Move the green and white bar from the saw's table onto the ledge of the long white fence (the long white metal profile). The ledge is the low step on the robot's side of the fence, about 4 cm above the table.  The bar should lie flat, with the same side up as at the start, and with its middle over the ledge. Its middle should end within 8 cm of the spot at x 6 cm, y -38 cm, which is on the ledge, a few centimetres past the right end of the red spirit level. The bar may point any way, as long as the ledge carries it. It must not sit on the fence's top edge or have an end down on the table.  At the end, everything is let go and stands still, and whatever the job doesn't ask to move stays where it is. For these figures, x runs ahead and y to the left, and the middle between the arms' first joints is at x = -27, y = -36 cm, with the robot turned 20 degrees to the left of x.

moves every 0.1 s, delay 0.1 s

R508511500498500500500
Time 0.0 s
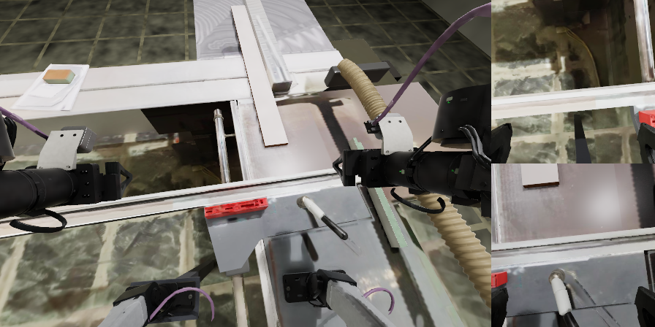C565 R562584291496588548600501507090 L425587284499589546600498505090

R517522499497500499500
R524531499496500499500
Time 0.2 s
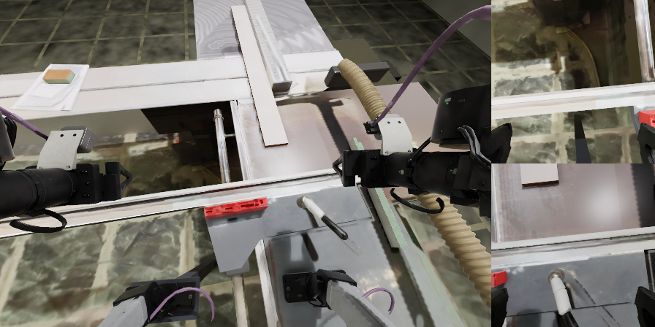C565 R565588291497589546600501506090 L425587284499589546600498505090

R526532500497498499500
R525529503499496499500
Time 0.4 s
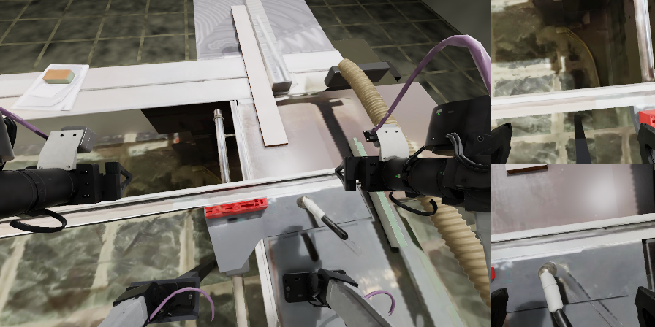C565 R568593290498591542600500504090 L425587284499589546600498505090

R516517505501495499500
R516518506500495499492
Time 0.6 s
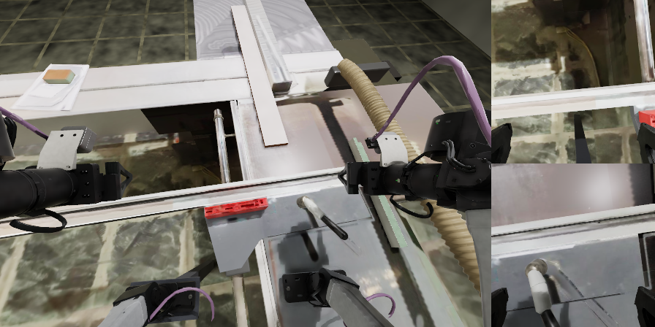C565 R573598289499592540600500503090 L425587284499589546600498505090

R519522506500495498492
R525530503498497498495
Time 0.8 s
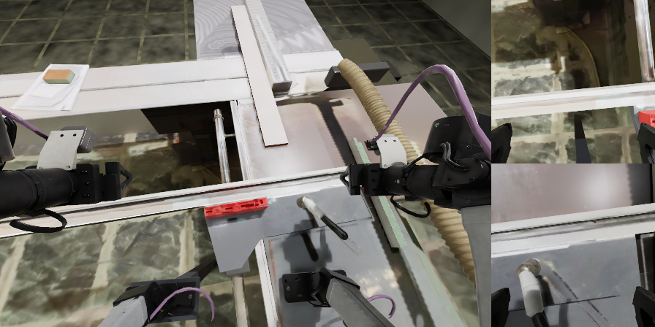C565 R575600289499592539600499505085 L425587284499589546600498505090

R518523503498497499500
R519521504499496497495
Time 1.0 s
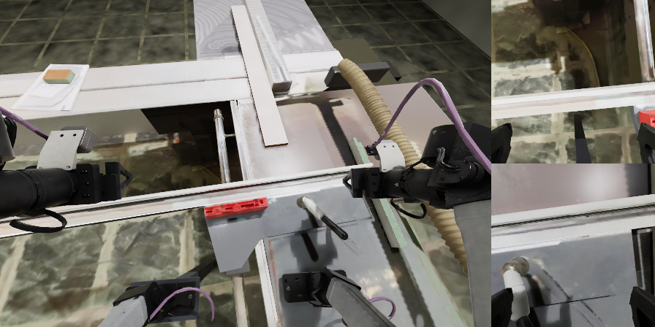C565 R579606289500593536600499504083 L425587284499589546600498505090

R522522504499496496495
R528529501498497495500
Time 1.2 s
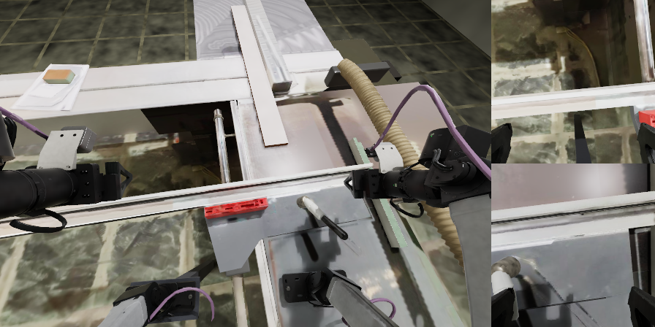C565 R582609289500594535600498505079 L425587284499589546600498505090

R521522501498497496500
R524521501498497493500
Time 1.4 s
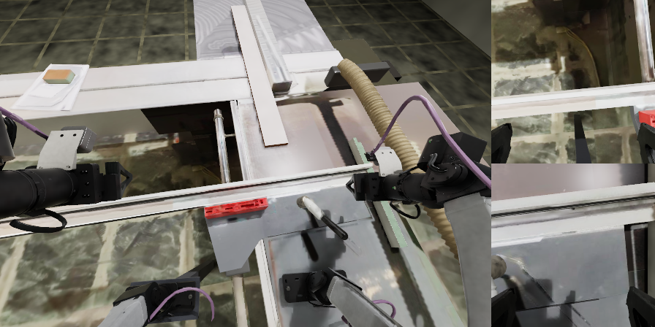C565 R586614288501594533600497505078 L425587284499589546600498505090

R527521501498497490500
R534528499496498488500
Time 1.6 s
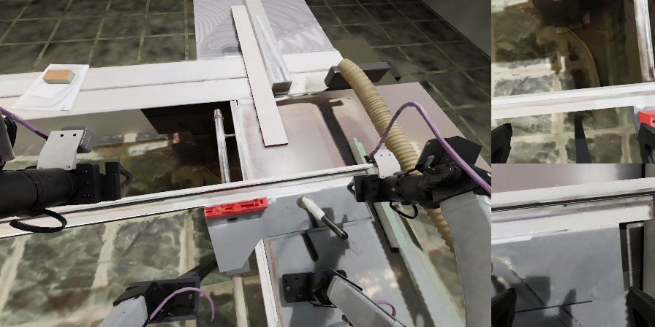C565 R589617288504595532600494506078 L425587284499589546600498505090

R526522499496498490500
R529521500497498487492
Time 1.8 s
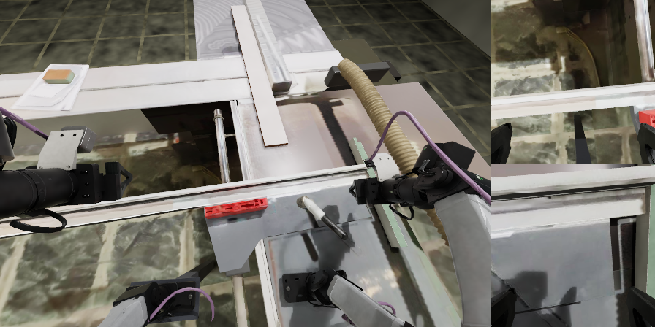C565 R593622287508595529599490507078 L425587284499589546600498505090

R532520500497499483492
R531520499497499483495
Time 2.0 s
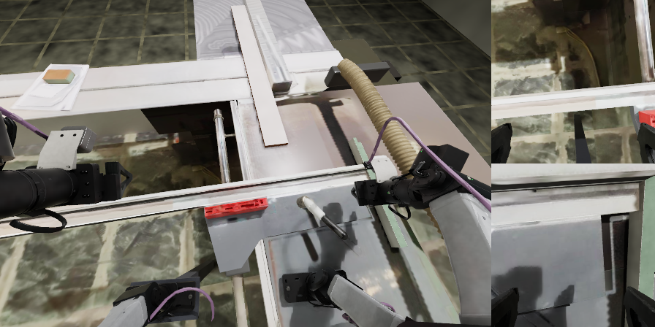C565 R597625287513595528598484508072 L425587284499589546600498505090

R533520499496500480495
R534517500497501478495
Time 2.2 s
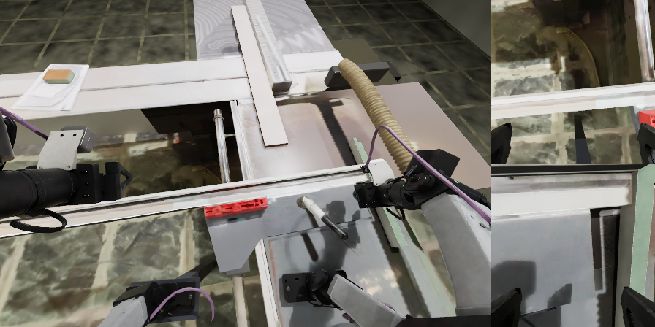C565 R600629286520595525597477509069 L425587284499589546600498505090

R529512501498501481500
R527509502498501481495
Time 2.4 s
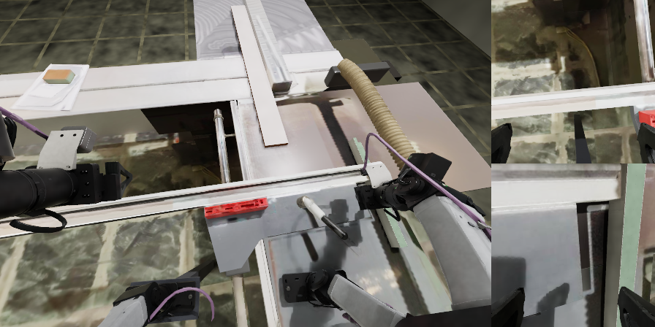C565 R604633285529593523595469509066 L425587284499589546600498505090

R526506504499501481500
R523507503499501482500
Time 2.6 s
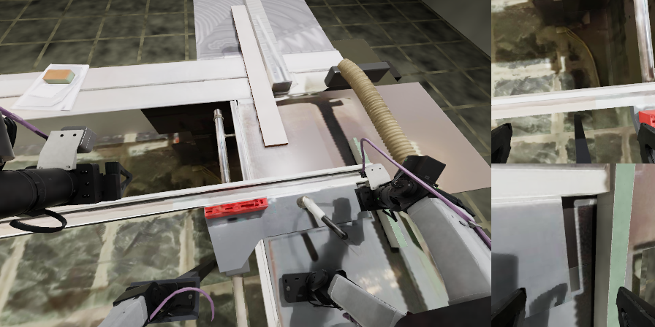C565 R608634285536591522592461508062 L425587284499589546600498505090

R517505504499500486500
R515502505499500487500
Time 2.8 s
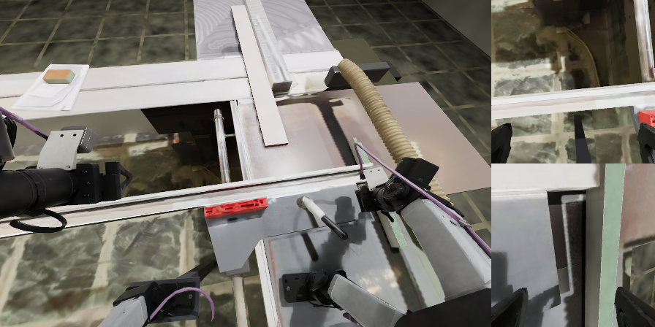C565 R610636285543588520589455509061 L425587284499589546600498505090

R513501505500500488500
R512503504499501488500
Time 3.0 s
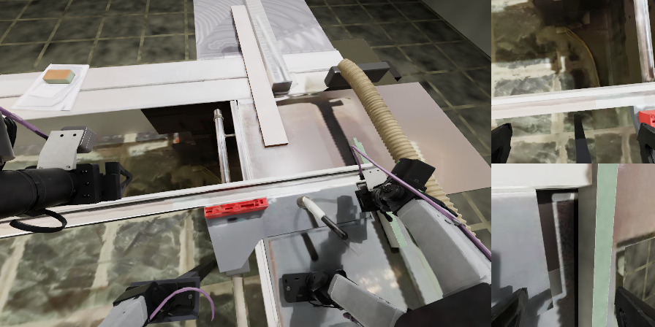C565 R612637285548585520586450508061 L425587284499589546600498505090

R511504503499501489500
R511503504499501489492
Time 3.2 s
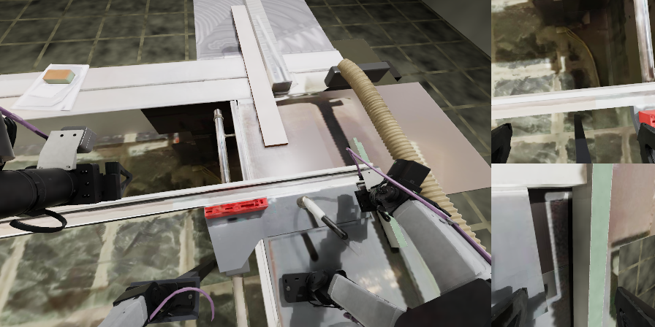C565 R613638285552583519584446509061 L425587284499589546600498505090

R511502504499501489491
R509500503500501491495
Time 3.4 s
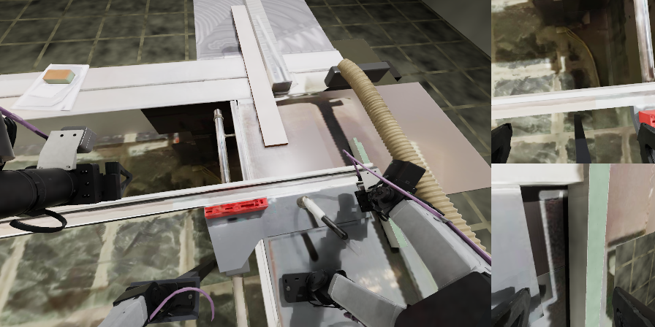C565 R615639285557580518581441508053 L425587284499589546600498505090

R506499503500500493500
R504498503500500496500
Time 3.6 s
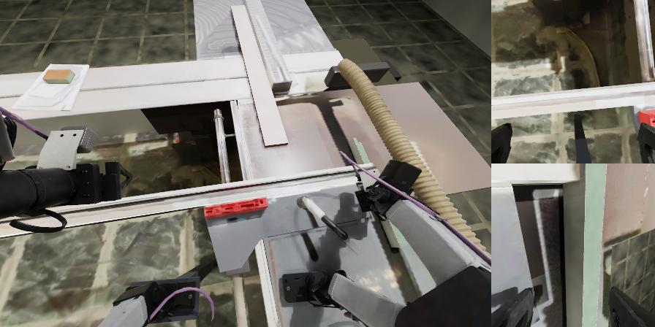C565 R616639285558579518579440508053 L425587284499589546600498505090

R503497503500500497500
R502498503
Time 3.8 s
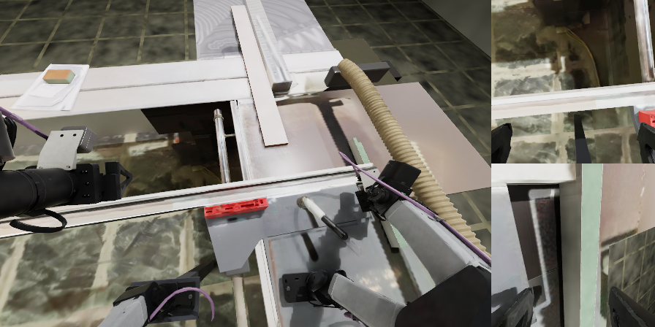C565 R616639285560578518578438508053 L425587284499589546600498505090

R502498503
R502499503
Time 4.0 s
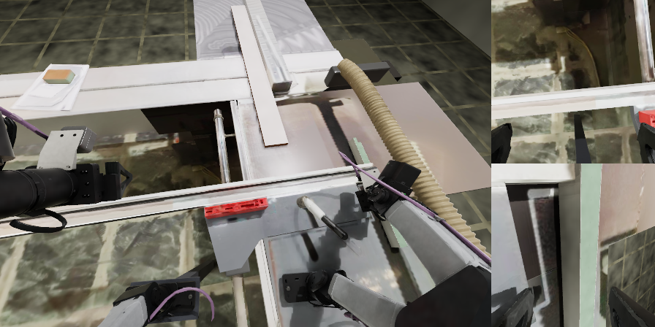C565 R616639285560578518578438508053 L425587284499589546600498505090

R501499503
R501499503
R501499503
R501499503
R501499503
R501498502
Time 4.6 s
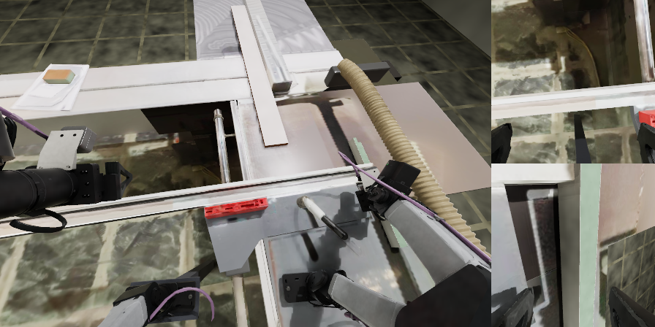C565 R616639285560578518578438508053 L425587284499589546600498505090

R501498501
R501498501
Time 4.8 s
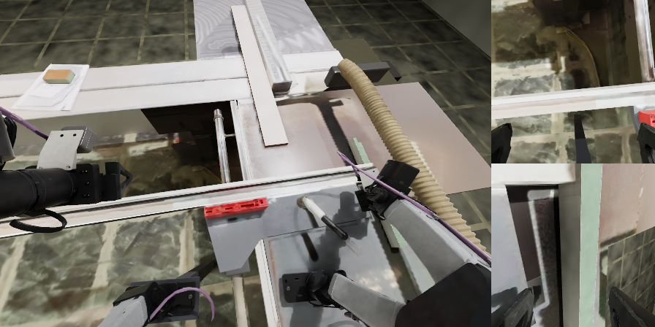C565 R616639286561578518578438508053 L425587284499589546600498505090

R501498501
R507504502500500503500
R513510502500500506500
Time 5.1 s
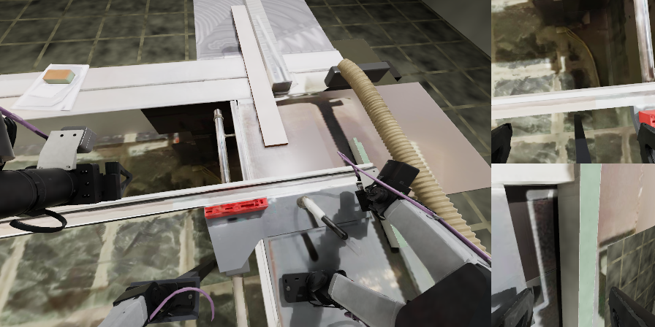C565 R616640286561578517578437509053 L425587284499589546600498505090

R521516504500500510500
R525516507502500511500
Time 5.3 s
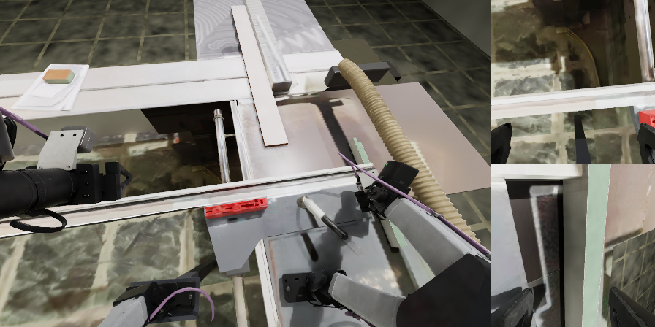C565 R619643284557581514581441509053 L425587284499589546600498505090

R519509510503498509500
R515508510503497508500
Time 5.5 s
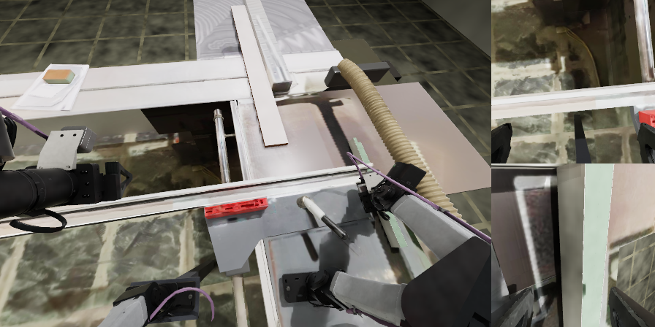C565 R623646285553584513583445508053 L425587284499589546600498505090

R512507509503497507500
R514508508503498507500
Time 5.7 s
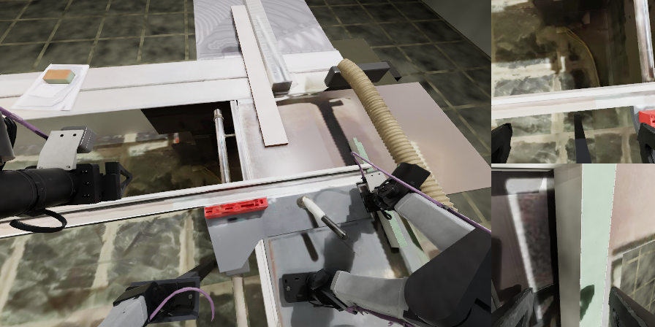C565 R624648285551585514585447509053 L425587284499589546600498505090

R512507506503499506500
R509503507503499505500
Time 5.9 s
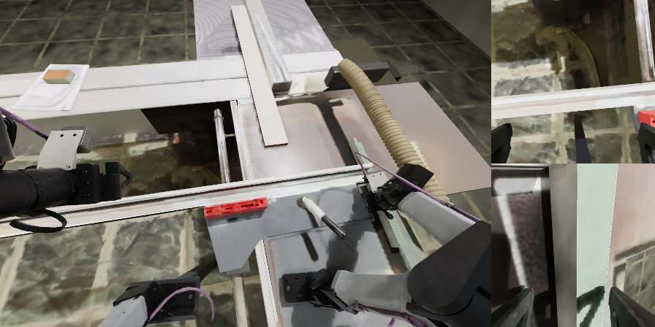C565 R626650286549586514586450509053 L425587284499589546600498505090

R507502507503498504500
R506502506503498504500
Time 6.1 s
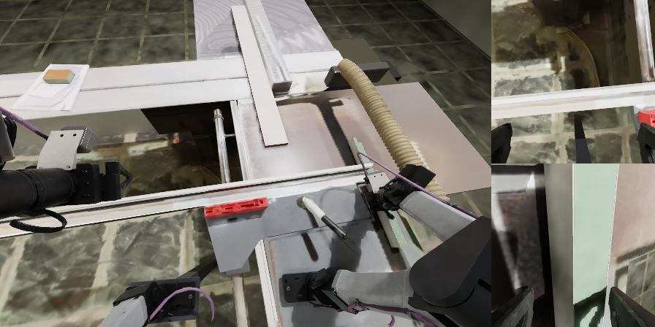C565 R627651286547587514587451509053 L425587284499589546600498505090

R506504504502499504500
R506504504502500504500
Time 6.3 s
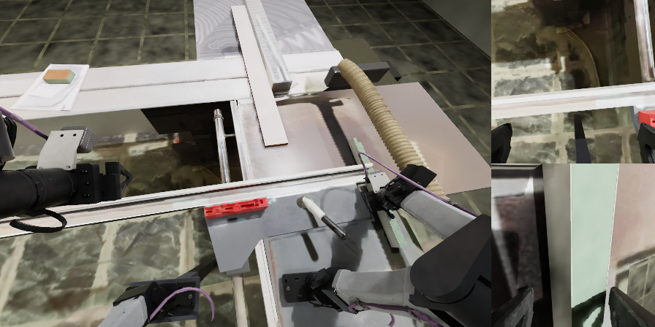C565 R628652286546588514588453510053 L425587284499589546600498505090

R506503505502500504500
R506503505502499504500
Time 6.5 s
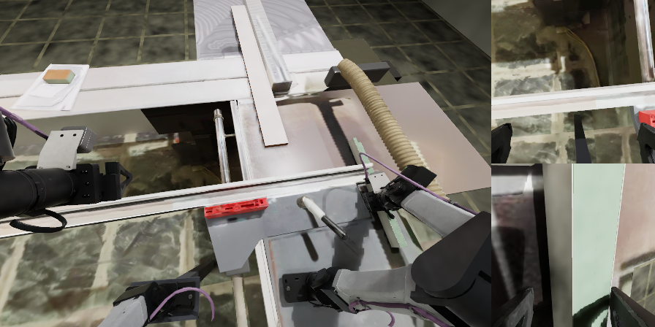C565 R628653286545588514588454510053 L425587284499589546600498505090

R505501503502499503460
R503501502502500503460
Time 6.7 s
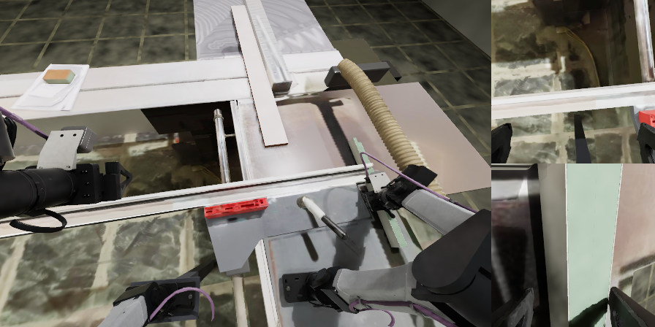C565 R629653287544588514588454509044 L425587284499589546600498505090

R500501501501499503466
R496506497500500505472
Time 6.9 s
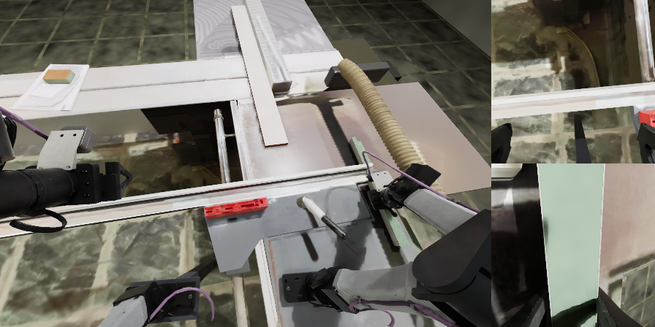C565 R631652288546587516588452509029 L425587284499589546600498505090

R496507497500500505472
R496507497500500505472
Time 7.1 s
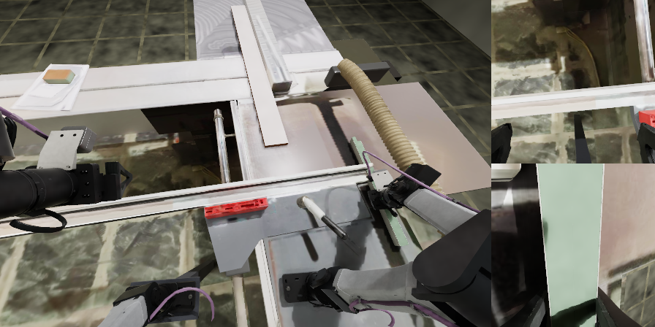C565 R631652288546587516588452509029 L425587284499589546600498505090

R496507497500500505490
R496507497500500505490
R495507497500500505490
R496507497500500505490
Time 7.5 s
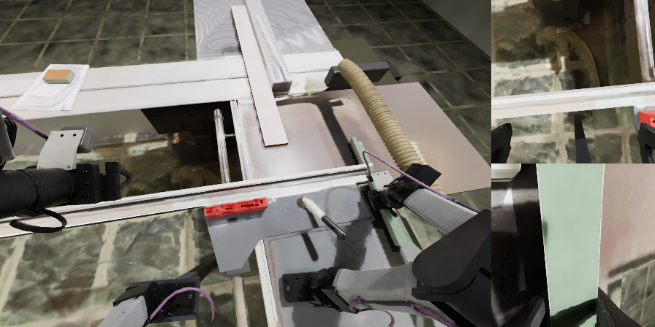C565 R631652288546588516588453509029 L425587284499589546600498505090

R496507497499500504490
R495507497499500504490
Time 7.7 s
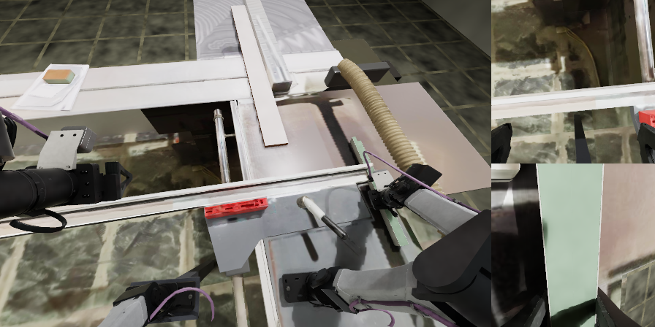C565 R631652288545588517588453509029 L425587284499589546600498505090

R495507497499500504490
R495507496499500504490
R495507497499500504490
R495507496499500504490
R495507497499500504490
R495507496499500504490
R495507496499500504490
R497502494499503502490
R500497492500506499490
R499494481499510498490
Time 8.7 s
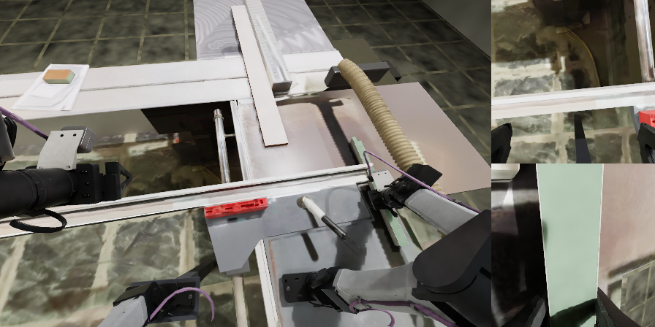C565 R631652288545588517588453509028 L425587284499589546600498505090

R497492471499514498490
R495490458499515497476
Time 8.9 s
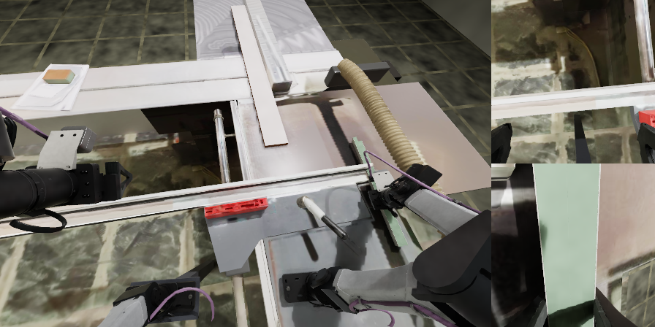C565 R631652287546588516588453506026 L425587284499589546600498505090

R495487449499516497476
R497486452499514496476
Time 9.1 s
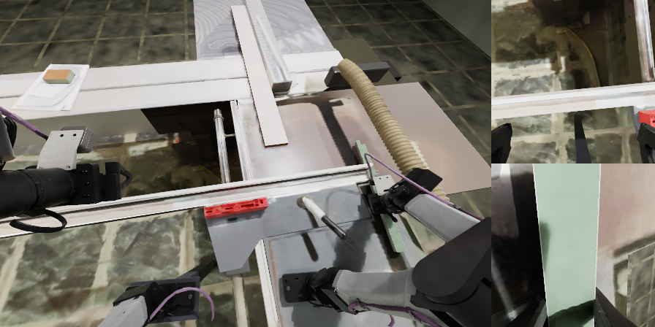C565 R629651279546588512588453500026 L425587284499589546600498505090

R498484454499511495490
R500482456499508494490
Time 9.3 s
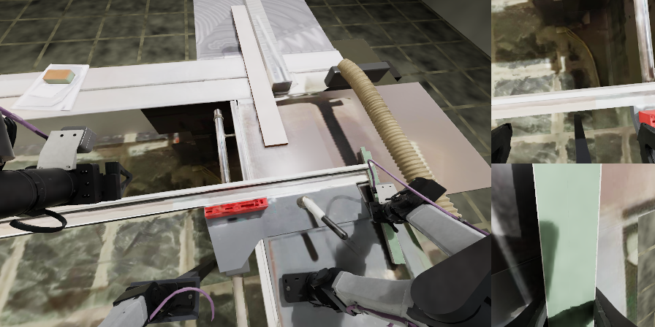C565 R627651273546588509589454496026 L425587284499589546600498505090

R500480453499507493490
R504481468500505493490
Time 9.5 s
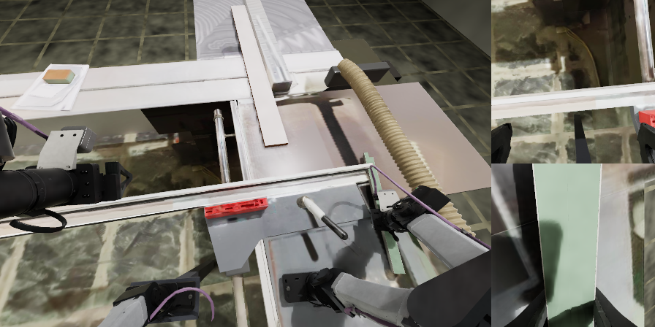C565 R626651266546589506589454492026 L425587284499589546600498505090

R504481471500502493490
R505481470501500494490
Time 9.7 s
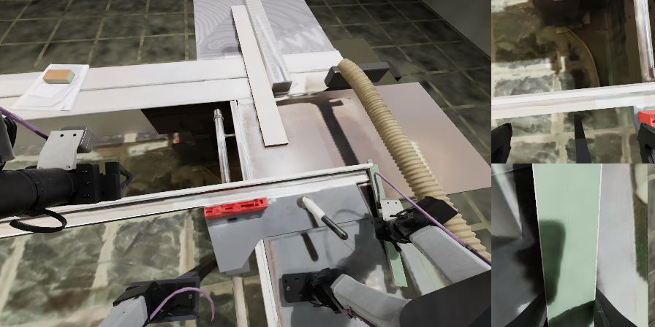C565 R625650259546589503588454490026 L425587284499589546600498505090

R503481461501500494490
R504482472501500494490
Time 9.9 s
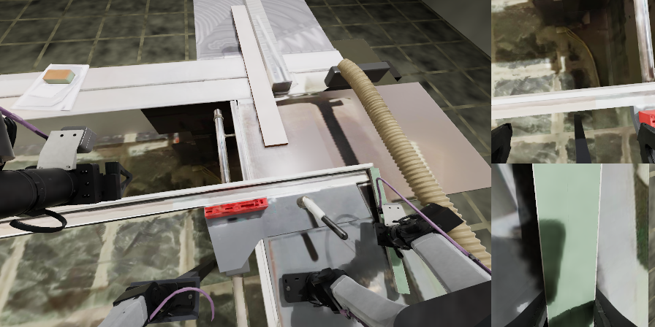C565 R624650253546589502588454489026 L425587284499589546600498505090

R503482476502497494490
R503483477502494495490
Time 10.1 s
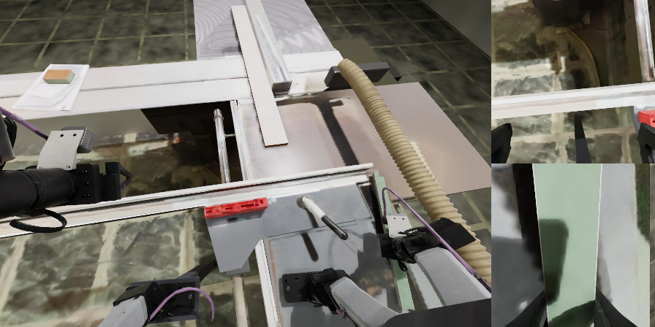C565 R624649246546589500588454489026 L425587284499589546600498505090

R502483472503494495490
R505483482502495494490
